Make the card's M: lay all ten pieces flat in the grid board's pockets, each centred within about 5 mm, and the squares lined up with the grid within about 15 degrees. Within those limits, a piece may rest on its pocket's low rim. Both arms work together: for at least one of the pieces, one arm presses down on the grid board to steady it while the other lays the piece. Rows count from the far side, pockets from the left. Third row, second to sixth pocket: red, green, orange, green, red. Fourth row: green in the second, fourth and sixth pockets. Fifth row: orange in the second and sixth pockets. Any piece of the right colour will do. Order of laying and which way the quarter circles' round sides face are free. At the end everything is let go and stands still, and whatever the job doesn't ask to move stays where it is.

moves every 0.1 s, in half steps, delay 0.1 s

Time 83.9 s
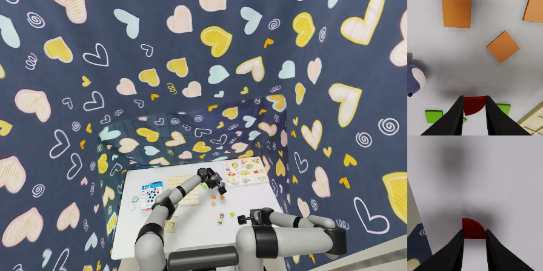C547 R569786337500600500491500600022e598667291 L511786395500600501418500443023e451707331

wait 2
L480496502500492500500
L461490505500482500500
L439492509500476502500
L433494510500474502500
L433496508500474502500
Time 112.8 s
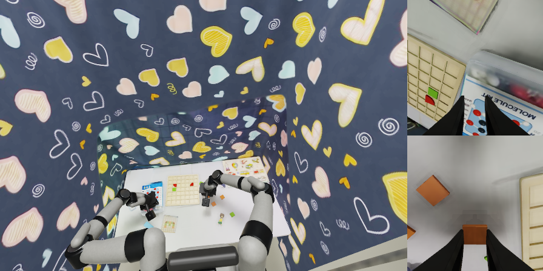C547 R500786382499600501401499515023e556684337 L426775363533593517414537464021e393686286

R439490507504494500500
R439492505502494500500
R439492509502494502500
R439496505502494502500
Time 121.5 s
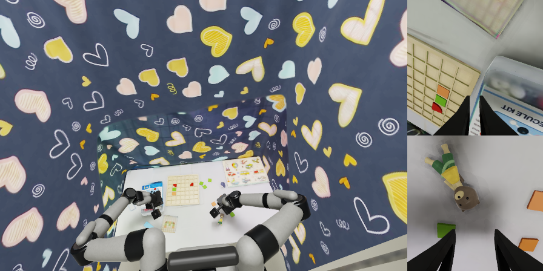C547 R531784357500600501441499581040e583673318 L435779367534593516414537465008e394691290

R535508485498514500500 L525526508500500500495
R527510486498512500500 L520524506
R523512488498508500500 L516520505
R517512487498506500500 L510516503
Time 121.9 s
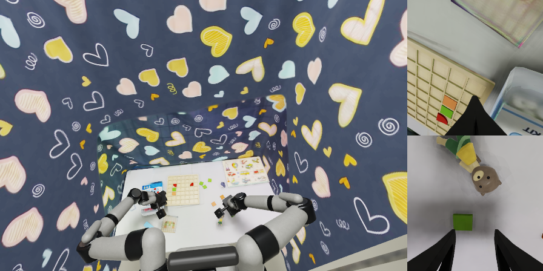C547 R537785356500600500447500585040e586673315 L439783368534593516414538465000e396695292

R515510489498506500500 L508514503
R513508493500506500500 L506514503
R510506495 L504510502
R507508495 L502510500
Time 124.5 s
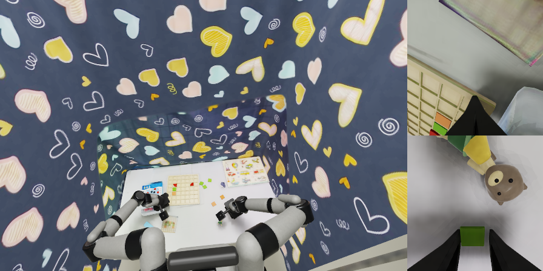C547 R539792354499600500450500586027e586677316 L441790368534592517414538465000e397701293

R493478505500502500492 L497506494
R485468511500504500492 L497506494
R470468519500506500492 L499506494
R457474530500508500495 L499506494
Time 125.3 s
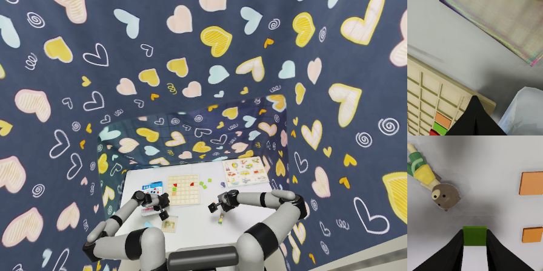C547 R527785363500600500458500591023e580678322 L441790368534592517414538465000e397701293

R448496526498508500500 L499506494
R444494525498508502500 L499506494
R448494526498510502500 L499506494
R448496526498510500500 L498506496
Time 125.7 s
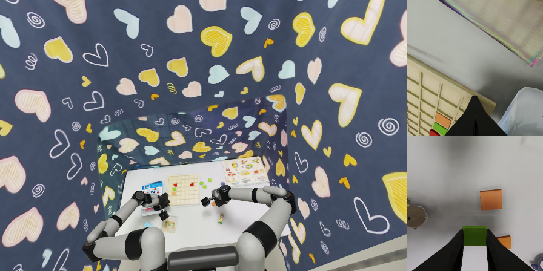C547 R517784370500600501465499594023e574682328 L441790368534592517414538465000e397701293

R446498525498510500500 L500506496
R444498525498508502500 L499506494
R446498525498508502500 L497506494
R448500526498510500500 L497506494
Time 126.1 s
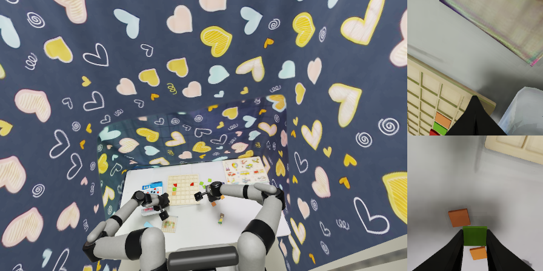C547 R507784377501600501472499596023e565687333 L441790368534592517414538465000e397701293

R446500525498510500500 L499506494
R442500525498510502500 L499506494
R444502525498510502500 L499506494
R444502525498508502500 L499506494
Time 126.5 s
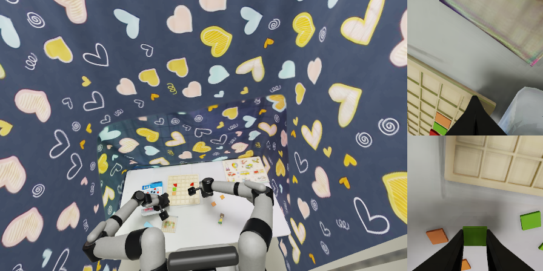C547 R498784383500600501479500598023e557691337 L441790368534592517414538465000e397701293

R444502525498508502500 L499506494
R443502527498508500500 L499506494
R445504527498510500500 L499506494
R442504525500508502500 L499506494
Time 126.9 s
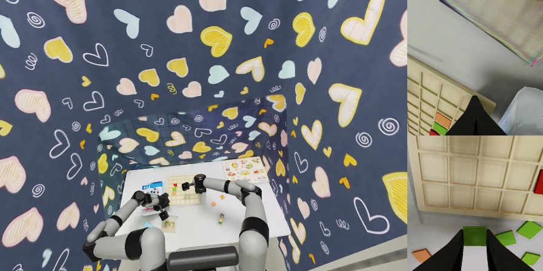C547 R487785390501600500487500599023e544695339 L441790368534592517414538465000e397701293

R446504523500508502500 L499506494
R454506520498506500500 L499506494
R463504515498506500500 L499506494
R467504511 L499506494
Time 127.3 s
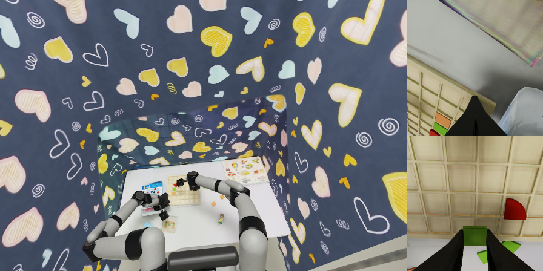C547 R481787394501600500492500600023e535698340 L441790368534592517414538465000e397701293

R473504508500502502500 L499506494
R479504506 L499506494
R483502507500502502500 L499506494
R483500507 L499506494
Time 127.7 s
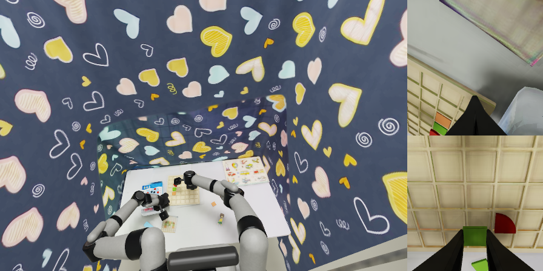C547 R477788396501600500495500600023e529699339 L441790368534592517414538465000e397701293

R488500501 L499506494
R492504497 L499506494
R496506498 L499506494
R496508500 L499506494
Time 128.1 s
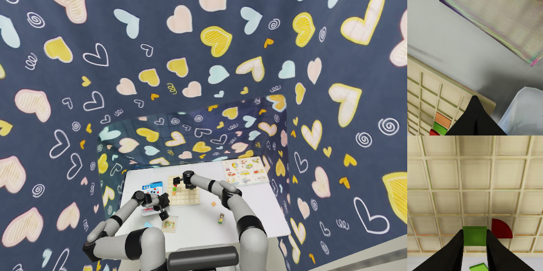C547 R476789396500600500494500600023e528699339 L441790368534592517414538465000e397701293

R496508500 L499506494
R494504499 L499506494
R496500502 L499506494
R496498502 L499506494
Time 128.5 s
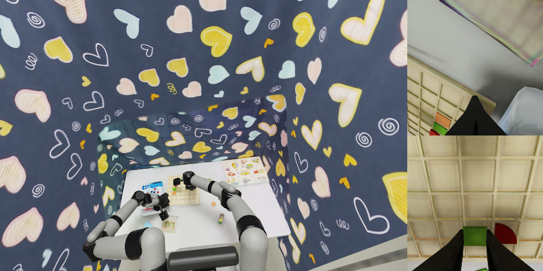C547 R476790396500600499494501600023e527700339 L441790368534592517414538465000e397701293

R496496502 L499506494
R496496502 L499506494
R496498502 L499506494
R498498502 L499506494
R496498502 L499506494
L499506494
L499506494
L499506494
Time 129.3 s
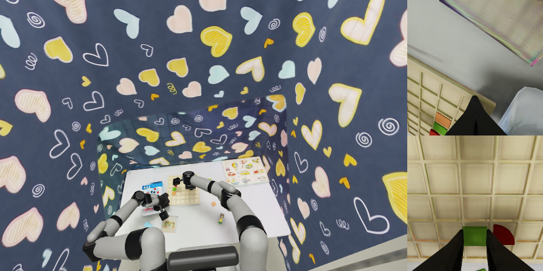C547 R475790396500600500494500600023e527700339 L441790368534592517414538465000e397701293

L499506494
L499506494
L499506494
L499506494
L499506494
R500500500500500500514 L499506494
R500500500500500500508 L499506494
L499506494
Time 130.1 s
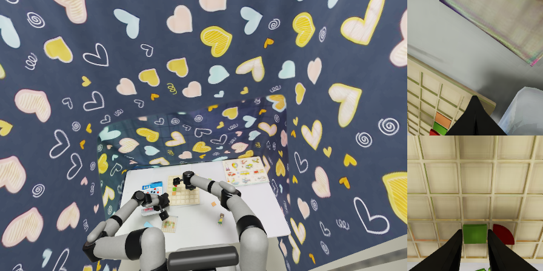C547 R475790396500600500494500600032e527700339 L441790368534592517414538465000e397701293

L499506494
L499506494
L499506494
R500488500 L499506494
R500478500 L499506494
R517476487500494500500 L499506494
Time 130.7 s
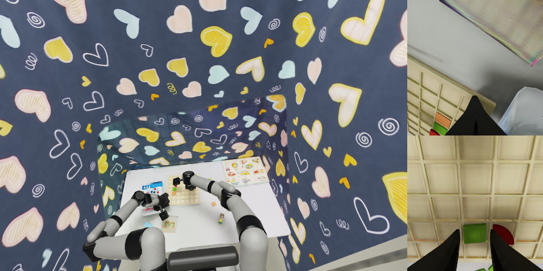C547 R474787396499600500492500600031e530699339 L441790368534592517414538465000e397701293

R540480477498492498500 L499506494
R565492472498490496500 L499506494
R571496472498490496500 L499506494
R567494472500488498505 L499506494
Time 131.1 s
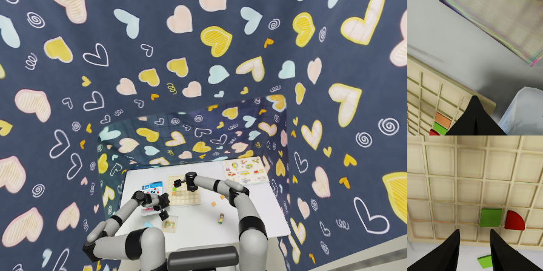C547 R483785390500600499483501599032e541696339 L441790368534592517414538465000e397701293

R561494471500486500505 L499506494
R561498467500486500506 L499506494
R565500468500488498500 L499506494
R563500465498488498500 L499506494
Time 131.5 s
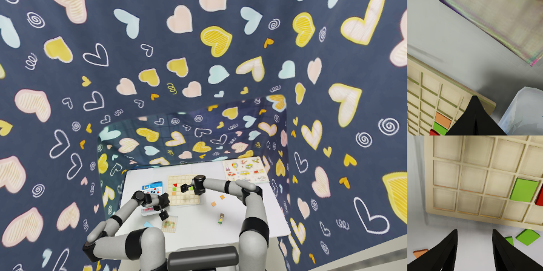C547 R493784383500600500472500596037e553692337 L441790368534592517414538465000e397701293

R559500467498486498500 L499506494
R559502467500486498500 L499506494
R559504465500486500500 L499506494
R557504469500488500500 L499506494
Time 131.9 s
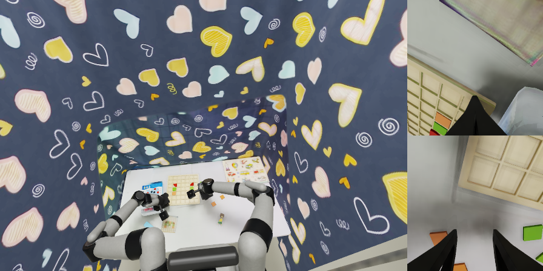C547 R501785376499600499463501593037e562688335 L441790368534592517414538465000e397701293

R552504476500490498500 L499506494
R542502482500492498500 L499506494
R532504483500494500500 L499506494
R525506486502494500500 L499506494
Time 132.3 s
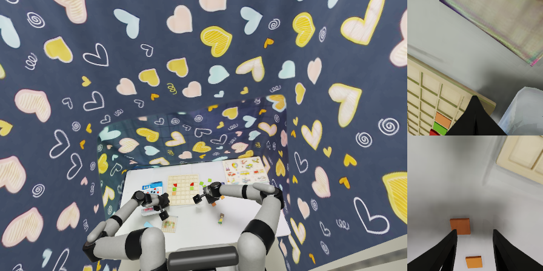C547 R508786372499600499457501590037e568686332 L441790368534592517414538465000e397701293

R523508488 L499506494
R519506490500496498500 L499506494
R515504491 L499506494
R511504493 L499506494
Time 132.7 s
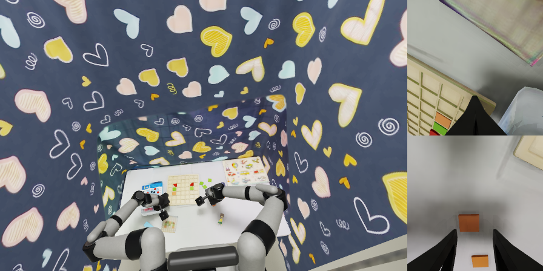C547 R511787371500600499455501589037e570685331 L441790368534592517414538465000e397701293

R508506495 L499506494
R506510497 L499506494
R506512497 L499506494
R505514494 L499506494
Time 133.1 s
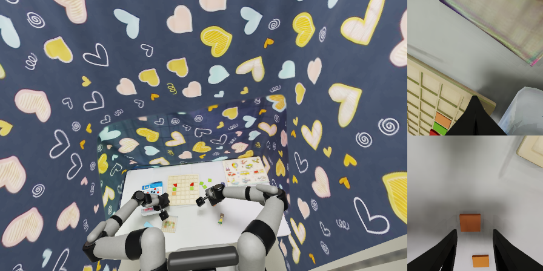C547 R511787371500600500454500589037e570685330 L441790368534592517414538465000e397701293

R507510495 L499506494
R505506494 L499506494
R502504496 L499506494
R502504496 L499506494
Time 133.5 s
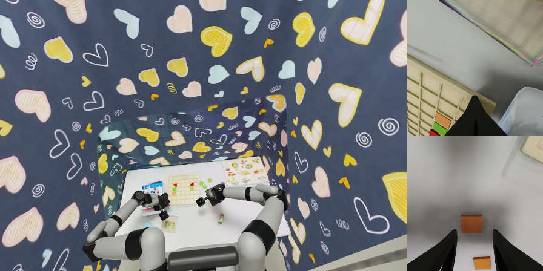C547 R512788371500600500454500589037e570686330 L441790368534592517414538465000e397701293

R502504496 L499506494
R502504496 L499506494
R502502496 L499506494
L499506494
L499506494
L499506494
L499506494
L499506494
L499506494
R500510498 L499506494
R500520498500498500500 L499506494
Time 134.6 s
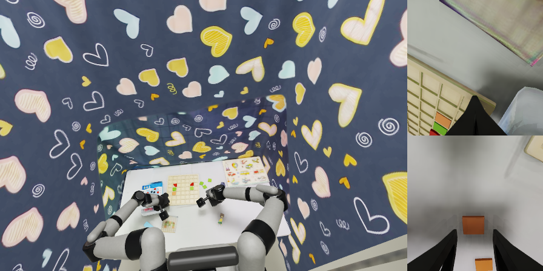C547 R512789370500600500454500589037e570686330 L441790368534592517414538465000e397701293

R500522496 L499506494
R498518496 L499506494
R494508499500500502495 L499506494
R496504502500500500495 L499506494
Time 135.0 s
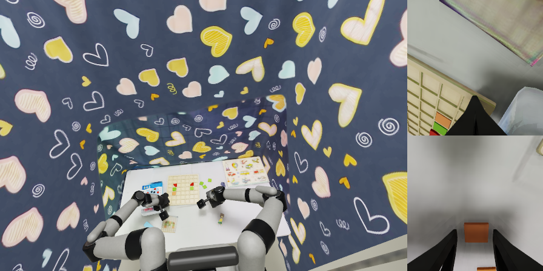C547 R512792370500600500454500589034e570688330 L441790368534592517414538465000e397701293

R498502502500500500492 L499506494
R498500502500500500492 L499506494
R498494500500500500492 L499506494
R498488500500500500492 L499506494
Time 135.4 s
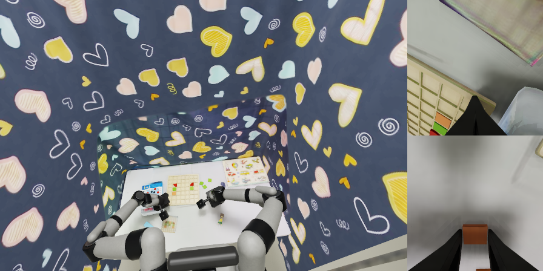C547 R512792370500600500454500589024e570688331 L441790368534592517414538465000e397701293

R492478505500502500492 L499506494
R483468509498506500492 L499506494
R468470519498512500495 L499506494
R447476528500514502495 L499506494
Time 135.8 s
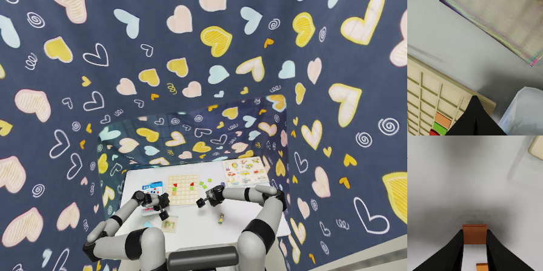C547 R510788372501600499458501591023e568688332 L441790368534592517414538465000e397701293

R437484527500516502506 L499506494
R446490523500518500500 L499506494
R446496519498516500500 L499506494
R442496519498516502500 L499506494
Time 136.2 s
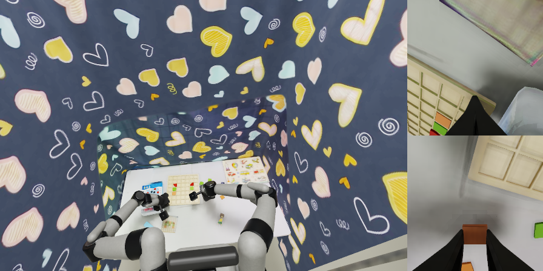C547 R499786378501600501468499595023e560690335 L441790368534592517414538465000e397701293

R442496521498516502500 L499506494
R444496521496516502500 L499506494
R442500521496518500500 L499506494
R442500521498518500500 L499506494
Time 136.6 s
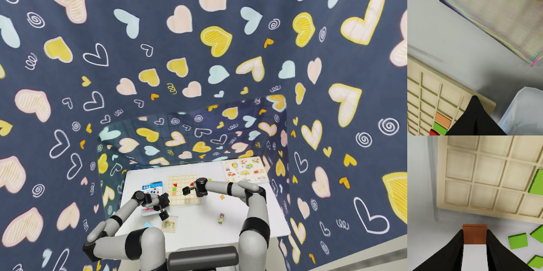C547 R490785384501600500480500598023e550694338 L441790368534592517414538465000e397701293

R442504517498514502500 L499506494
R450504516498512502500 L499506494
R465502513500510500500 L499506494
R469504507500508500500 L499506494
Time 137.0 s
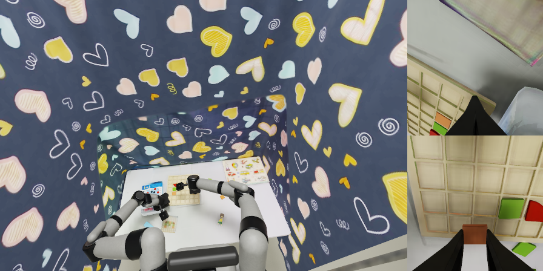C547 R481786388501600500489500599023e540698339 L441790368534592517414538465000e397701293

R475506508498506502500 L499506494
R481506506498506500500 L499506494
R486506505500506500500 L499506494
R482504502 L499506494
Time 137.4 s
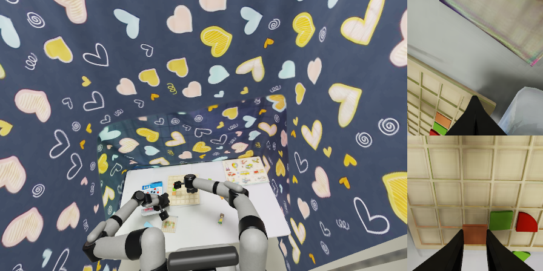C547 R477788389500600500493500600023e535700339 L441790368534592517414538465000e397701293

R488506501 L499506494
R496508502 L499506494
R498510502 L499506494
R498508502 L499506494
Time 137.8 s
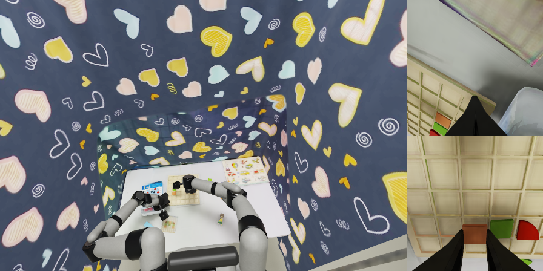C547 R477789389501600500494501600023e533701339 L441790368534592517414538465000e397701293

R496502502 L499506494
R496498502 L499506494
R496498502 L499506494
R496496502 L499506494
R496498502 L499506494
L497506494
L499506494
